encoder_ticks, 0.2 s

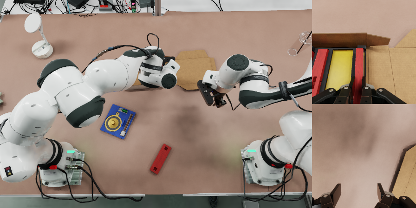R joints -70 36 107 -157 -51 133 -31, 268 -270 128, 0 1 -100, 93 36 0, 70. L joints -69 47 16 -97 52 151 -108, 493 -14 34, 60 5 -80, 8 -100 -1, 16. Camera -91 14 1037, 34 1 -94, 0 -100 -1
1248,2457,3263,260,1468,3563,1693,70,1265,2577,2234,948,2643,3763,820,16

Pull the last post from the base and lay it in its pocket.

1197,2503,3231,249,1466,3617,1718,70,1263,2576,2236,948,2644,3764,814,0
